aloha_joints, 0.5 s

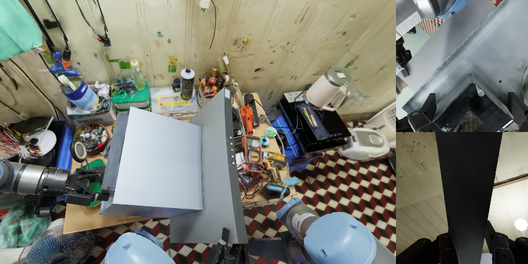R joints 30 -114 -95 -179 52 45, 118 13 377, 88 -29 38, 11 90 42, 38. L joints -40 -82 -106 -143 64 -60, 302 348 329, -16 -89 -43, 75 17 -64, 88. Camera 122 165 979, 46 -16 -87, -17 -98 9
[-0.699, -1.434, -1.851, -2.504, 1.114, -1.043, 1.00, 0.515, -1.987, -1.667, -3.132, 0.901, 0.781, 0.43]

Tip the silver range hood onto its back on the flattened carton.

[-0.671, -1.386, -1.866, -2.525, 1.140, -1.061, 1.00, 0.496, -1.951, -1.696, -3.113, 0.888, 0.772, 0.30]
